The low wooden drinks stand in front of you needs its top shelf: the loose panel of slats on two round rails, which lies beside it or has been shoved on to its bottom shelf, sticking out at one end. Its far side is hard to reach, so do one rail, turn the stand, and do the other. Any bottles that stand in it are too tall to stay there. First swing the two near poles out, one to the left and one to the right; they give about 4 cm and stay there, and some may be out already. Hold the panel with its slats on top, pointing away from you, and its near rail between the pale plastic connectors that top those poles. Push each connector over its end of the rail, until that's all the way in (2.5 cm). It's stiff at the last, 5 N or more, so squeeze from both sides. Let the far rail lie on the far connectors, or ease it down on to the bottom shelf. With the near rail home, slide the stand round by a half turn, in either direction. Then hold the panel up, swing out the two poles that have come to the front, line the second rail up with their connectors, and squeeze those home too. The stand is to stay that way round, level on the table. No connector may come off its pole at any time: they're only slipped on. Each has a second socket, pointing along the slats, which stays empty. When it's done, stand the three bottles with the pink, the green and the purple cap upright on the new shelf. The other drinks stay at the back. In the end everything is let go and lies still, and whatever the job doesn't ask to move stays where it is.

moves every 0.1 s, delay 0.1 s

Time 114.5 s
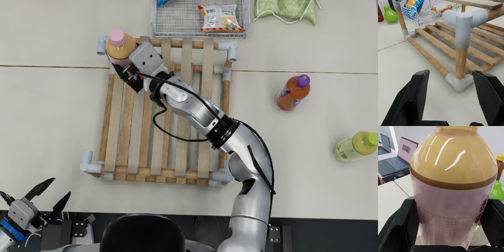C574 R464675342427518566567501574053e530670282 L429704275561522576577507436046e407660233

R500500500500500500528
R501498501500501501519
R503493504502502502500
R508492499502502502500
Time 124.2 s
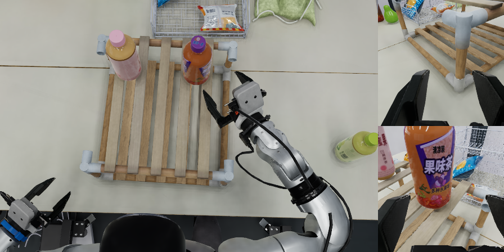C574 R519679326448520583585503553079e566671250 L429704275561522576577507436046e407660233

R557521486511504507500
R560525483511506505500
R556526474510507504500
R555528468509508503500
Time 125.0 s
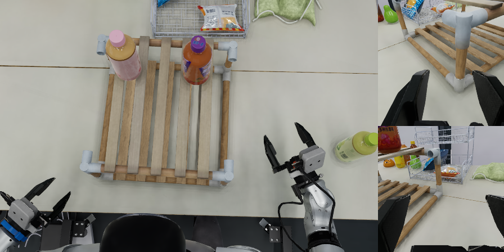C574 R559703303464501593593509535079e565680224 L429704275561522576577507436046e407660233

R559521455498521497500
R562519457495522496500
R569514463493525497500
R574511468491528497500
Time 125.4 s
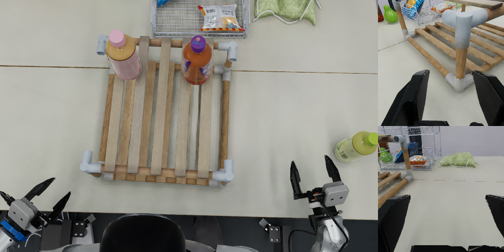C574 R578710288488506599599506511079e562681216 L429704275561522576577507436046e407660233

R570507476490527497500
R565506482490525497500
R546503488492517498500
R530503490494511500500
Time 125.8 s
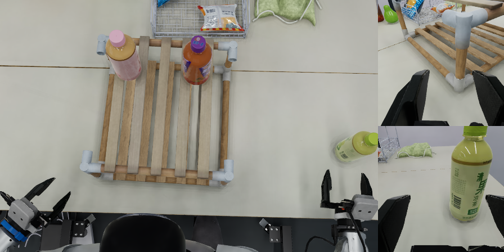C574 R596711283512514598599503487079e562680215 L429704275561522576577507436046e407660233

R515502493496506500500
R509503494497504500500
R506503494498503500500
R505503494
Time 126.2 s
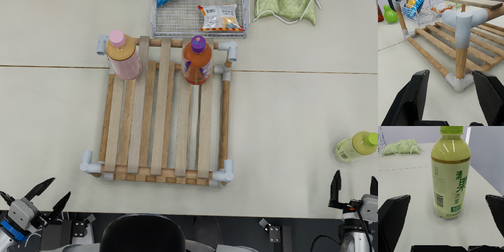C574 R600711282518516597598502482079e563679216 L429704275561522576577507436046e407660233

R504503495
R504503494
R504502495
R502502497
R501501498
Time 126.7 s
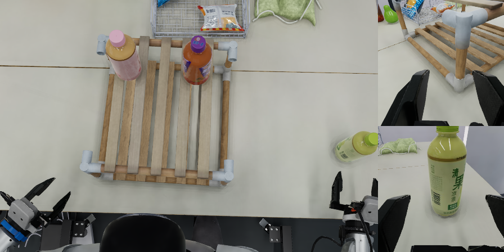C574 R601711281519517597598502480079e563679215 L429704275561522576577507436046e407660233

hold
hold
hold
hold
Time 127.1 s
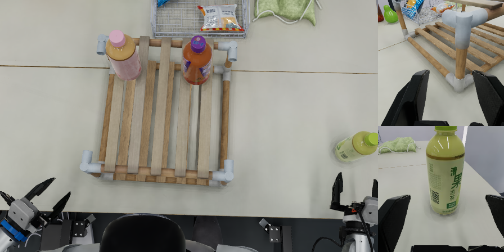C574 R602712281519517597598502480079e563679216 L429704275561522576577507436046e407660233

R501501506
R503502512
R506505525
R507506533
R508510537
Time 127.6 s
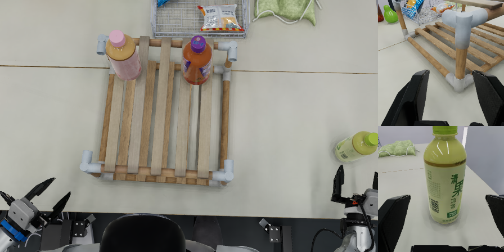C574 R603711289520515597598504480079e564681222 L429704275561522576577507436046e407660233

R509512536496500499500
R508512528496500499500
R505514520496499500500
R502512510496499500466
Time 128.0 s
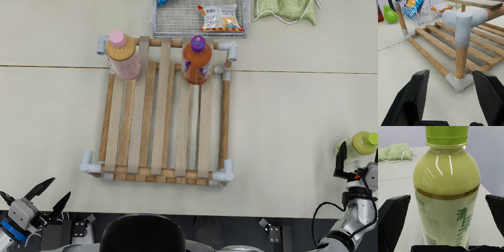C574 R607713301521515597598503478079e564685234 L429704275561522576577507436046e407660233

R500509505496499500466
R498505501497499499479
R498503501498499500488
R497496502498499500488
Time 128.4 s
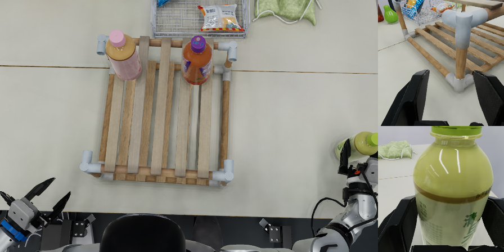C574 R607714302520516597598503480058e563686238 L429704275561522576577507436046e407660233

R496490502498498500488
R485479510499493500490
R475468520502489501490
R459459530504481500490
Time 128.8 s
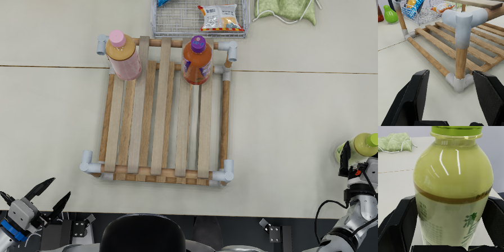C574 R605713301517523596598502482058e565683234 L429704275561522576577507436046e407660233

R449451537506477499490
R442452535506474500490
R438454532505474501490
R437453527505474501490
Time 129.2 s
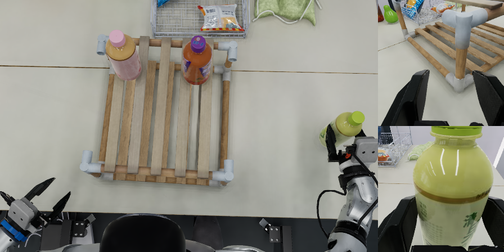C574 R590702311492523597600502508058e568675233 L429704275561522576577507436046e407660233

R435451524505475500490
R434452518505476501490
R433452514505476501490
R432451509506477501490
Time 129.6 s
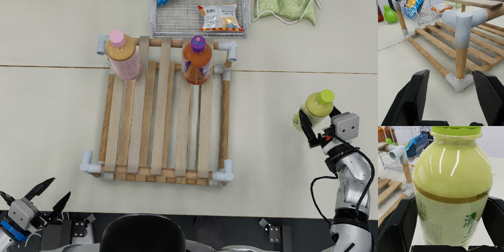C574 R566689319461523589592504539058e569667237 L429704275561522576577507436046e407660233

R431452505506478501490e500489509
R430456500505480501490e499491508
R431456497506482501490
R430459492505483501490
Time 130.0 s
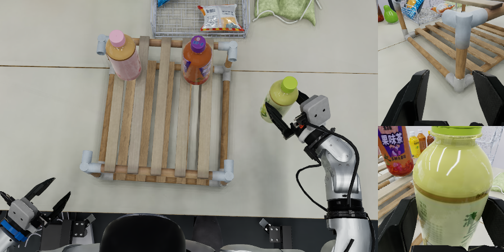C574 R543678320441522577580504560058e569664240 L429704275561522576577507436046e407660233

R429462489505484502490
R428469487504486501490
R429477485503487501490
R432484485502489501490
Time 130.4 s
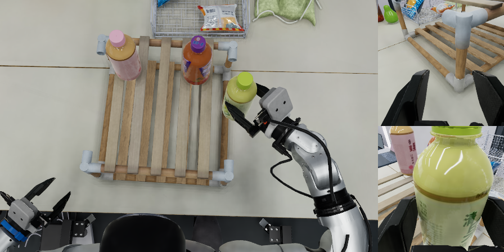C574 R522669318430520568570503572058e568662244 L429704275561522576577507436046e407660233

R436490487502491501490
R443495491502493501490
R449498493502495501490
R459501497503497501490
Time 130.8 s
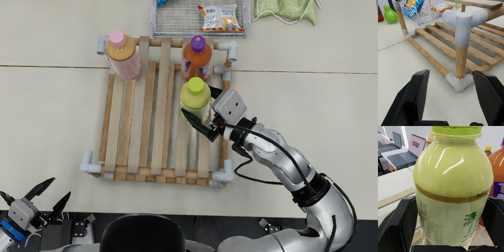C574 R498668314423521560562503579058e564667256 L429704275561522576577507436046e407660233

R464501498503497501490
R476502500504498501490
R484502502506499501490
R492502502506499501490
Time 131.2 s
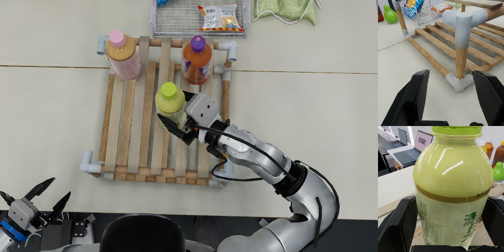C574 R489674313421523557560505580058e560672262 L429704275561522576577507436046e407660233

R494501501506499502490
R496503500505499500490
R496504500503499499490
R497504499
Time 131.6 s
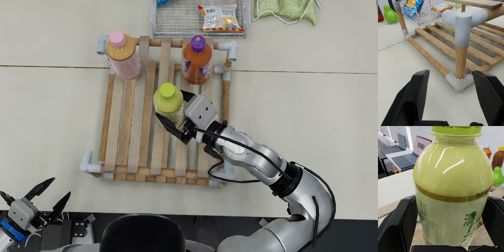C574 R489674314421518559560503580058e560674262 L429704275561522576577507436046e407660233

R497504499
R498503499
R497503499
R497503499
R497503499
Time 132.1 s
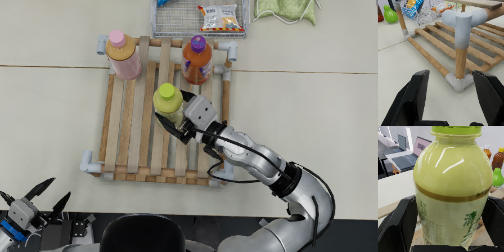C574 R488674314421517559560503580058e560674262 L429704275561522576577507436046e407660233

R498503499
R499502499
hold
hold
hold
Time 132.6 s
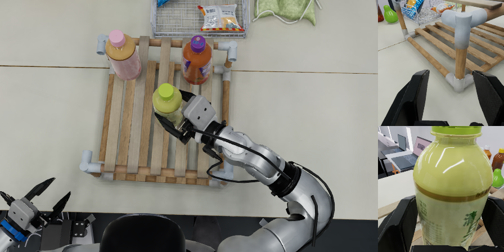C574 R488674314421517559560502580058e559674262 L429704275561522576577507436046e407660233

hold
R499501500500500500523
R499501500500500500523
R500496500501500502516
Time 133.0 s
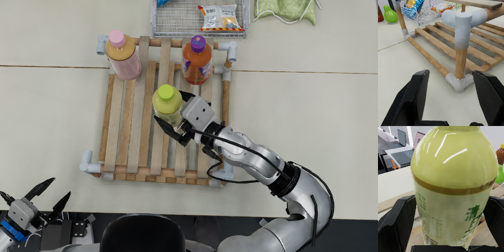C574 R488678313421523557559503581078e559674262 L429704275561522576577507436046e407660233

R500487502504501504500
R506488498503501503500
R512490493
R524491483
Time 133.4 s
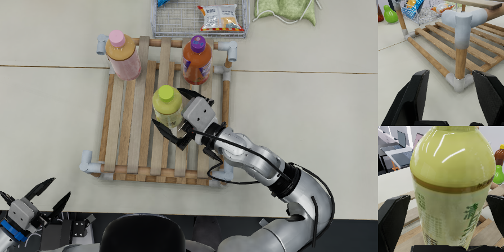C574 R489675314422519559560501580080e561674260 L429704275561522576577507436046e407660233

R531489474
R538487471501499503500
R538483471502497504500
R533481477504497504500
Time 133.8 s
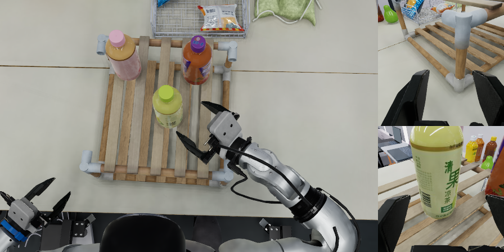C574 R503677306424523560563503578080e567667246 L429704275561522576577507436046e407660233

R526476484507497504500
R513473493509497504500
R506480499508498501500
R501493501503499499500
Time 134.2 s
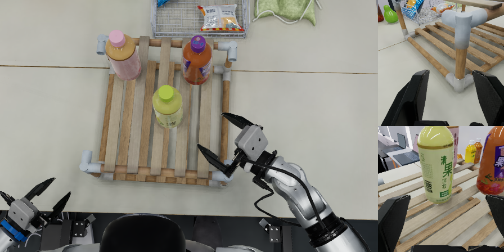C574 R512671300421517559560502580080e569661233 L429704275561522576577507436046e407660233

hold
hold
R501501501
R501501500
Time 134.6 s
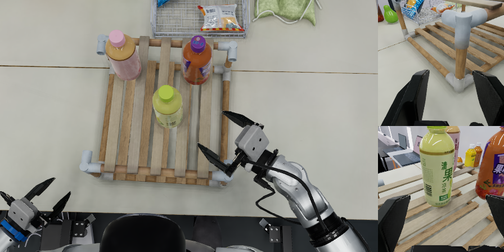C574 R512671300421517559560502580080e569661233 L429704275561522576577507436046e407660233

hold
hold
hold
hold
hold
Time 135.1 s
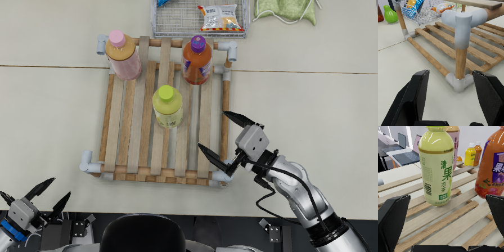C574 R512671300421518559560502580080e569661233 L429704275561522576577507436046e407660233

hold
hold
hold
hold
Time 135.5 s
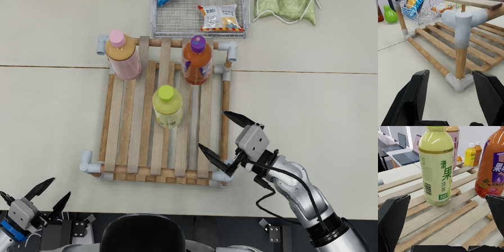C574 R512671300421518559560502580080e569661233 L429704275561522576577507436046e407660233

hold
hold
hold
hold
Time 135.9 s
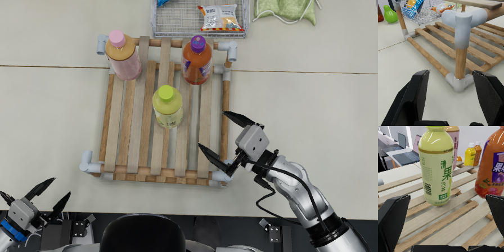C574 R512671300421518559561502580080e569661233 L429704275561522576577507436046e407660233

hold
